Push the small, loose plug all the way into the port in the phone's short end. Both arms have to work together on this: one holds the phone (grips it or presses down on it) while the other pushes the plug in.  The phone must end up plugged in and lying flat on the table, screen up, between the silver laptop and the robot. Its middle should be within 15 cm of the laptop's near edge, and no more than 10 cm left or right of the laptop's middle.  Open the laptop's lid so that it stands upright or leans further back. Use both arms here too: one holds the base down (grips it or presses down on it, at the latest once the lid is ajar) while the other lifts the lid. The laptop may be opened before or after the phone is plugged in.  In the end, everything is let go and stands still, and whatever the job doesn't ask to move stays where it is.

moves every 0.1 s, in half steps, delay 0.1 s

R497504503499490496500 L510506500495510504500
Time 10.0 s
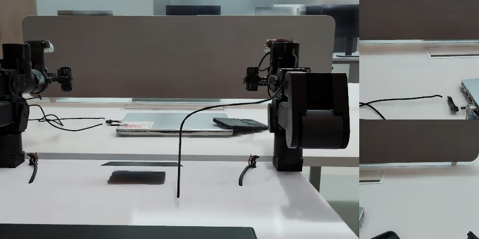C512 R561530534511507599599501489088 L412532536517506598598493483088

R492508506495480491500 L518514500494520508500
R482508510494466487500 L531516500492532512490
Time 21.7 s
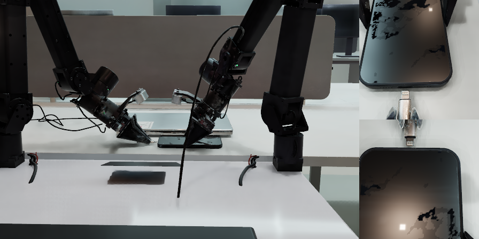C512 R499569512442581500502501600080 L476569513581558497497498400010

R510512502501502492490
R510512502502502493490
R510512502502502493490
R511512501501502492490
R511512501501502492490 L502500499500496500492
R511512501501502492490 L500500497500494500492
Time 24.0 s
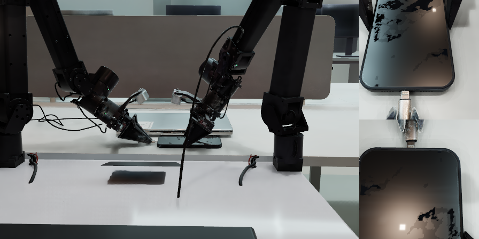C512 R499569512442581500502501600080 L477569513581558499500499400010

R513512500501502492490 L510500500
R513512500501502492490 L514498501
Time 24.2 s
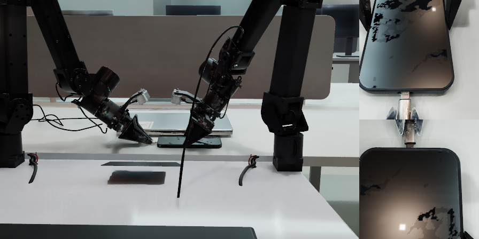C512 R499569512442581500502501600080 L477569513581559499500498400010

R513512500501502492490 L517496502
R510512500501502494490 L520496499
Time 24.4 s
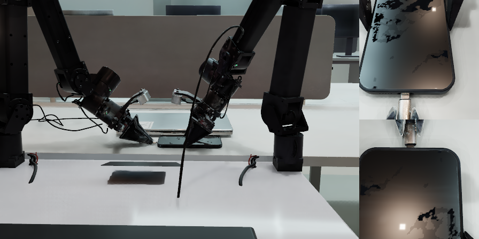C512 R499570512442582500502501600080 L478569513581558499501498400010

R510512500501502494490 L514498501
R508512501501502494490 L508498501
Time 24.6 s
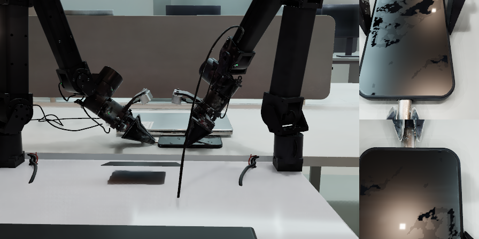C512 R500570513442582500502501600080 L479569513581558499501498400010

R507512499502502493490 L508498501
R507512499502502493490 L508498501
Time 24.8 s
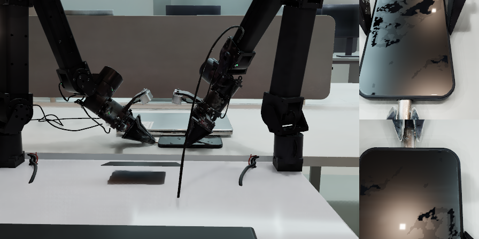C512 R500570513442582501503501600080 L479569513581558499501498400010

R507512499502502493490 L508498501
R507512499501500494490 L507498499
R507512499501500494490 L507498499
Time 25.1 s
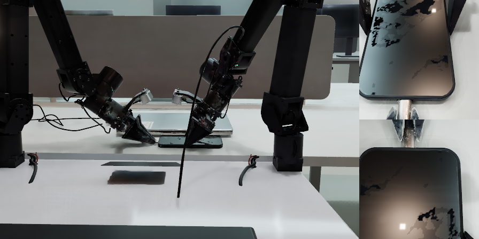C512 R500570513442582501503501600080 L479569513581558499501498400010

R507512499502500493490 L507498499
R507512499502502493490 L507498499
R507512499501502494490 L507498499
R507512499501500494490 L507498499
R507512499501500494490 L507498499
R507512499502500493490 L507498499
R506508501502500493514 L503498500502502499514
R503502500502500493508 L500500500502502499508
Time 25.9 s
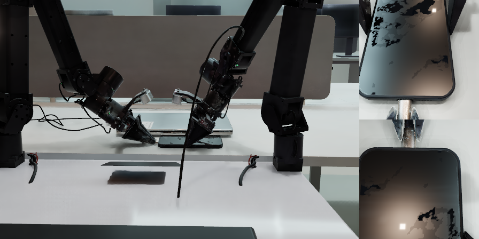C512 R500570513443582501503501600081 L479569513581558499501498400012

R503500500501500494506 L500498500502502499520
R504500502 L499498498500500500514
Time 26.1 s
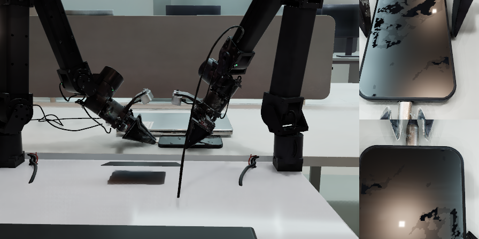C512 R500570512444583501502501600086 L480569513581558499501498400021

R503494503 L497492497500500500513
R503488503 L495486497500500500507
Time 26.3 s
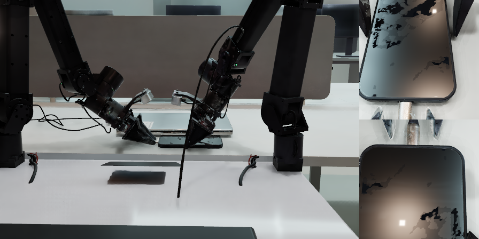C512 R500570512445583500502501600087 L480569513581558500501498400032

R501480504 L493476501510506502507
R498474507 L493468504519512505505
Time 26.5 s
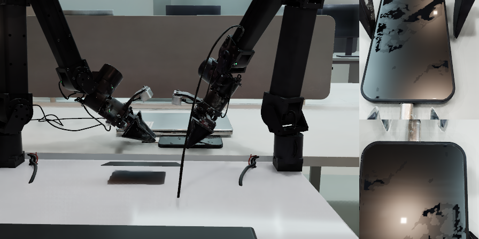C512 R501569512446584500502502600087 L479567513582558500500499400037

R504458512504502505500 L500474510530506512508
R513446515504502507500 L504486515535498521507
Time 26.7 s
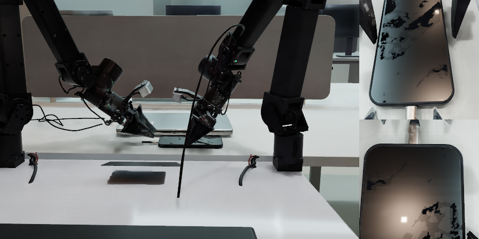C512 R501567512446584500503502600087 L480563514581559502497507400041

R533456527501502514483 L508490519536494525509
R548474533502500522483 L510490525536492525507
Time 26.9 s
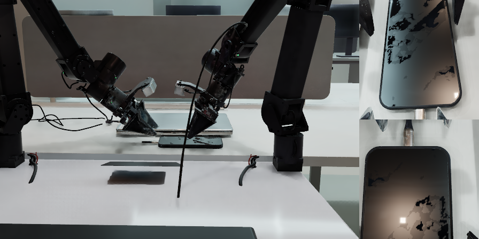C512 R503563514444583501505502600083 L481562515577563509497518402047

R556482537503498523478 L510490525536492525509
R553482537506496523486 L510488525537492524506
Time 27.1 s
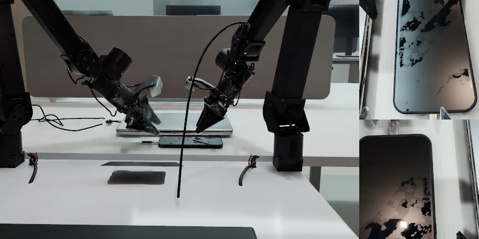C512 R509562517440580502507503600068 L482561517572567518498529404053

R552482538507496525480 L509486526537490524509
R553482539507496525486 L510486528539490525507
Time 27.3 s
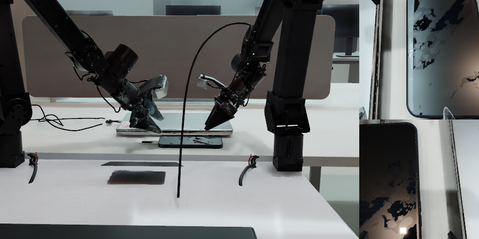C512 R515561521435576503508503600055 L484559519567569528497540408058

R556480540507498525480 L510488528539490525509
R554480538507498525486 L509488526537492526507
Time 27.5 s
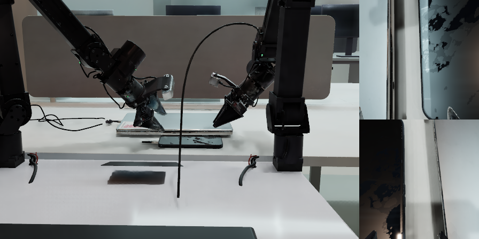C512 R521560524429571504509503600042 L486558521561569538496551414064

R556480537507498525480 L509486526536492525509
R556480537507498525486 L510486528537490524507
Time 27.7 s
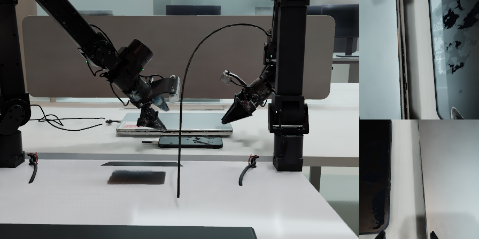C512 R527559529425566505510503599029 L487556524555569548494560420069

R556482537507498525481 L510486528539490525509
R553484537507500525487 L509484526537490524506
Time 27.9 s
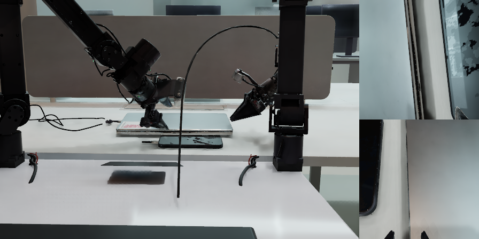C512 R533558532420560506510503599016 L489555525549567556490568428075

R532486523507500518495 L505486519525494515500
R515500516506500513495 L504488517525494515507
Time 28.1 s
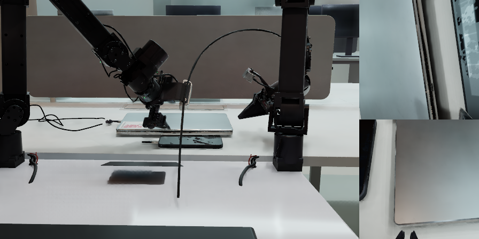C512 R538558536417555507511503599004 L490554527543564564487575435079

R510514515503500510500 L506488521532492517507
R502524512504500507500 L509490524531494516507
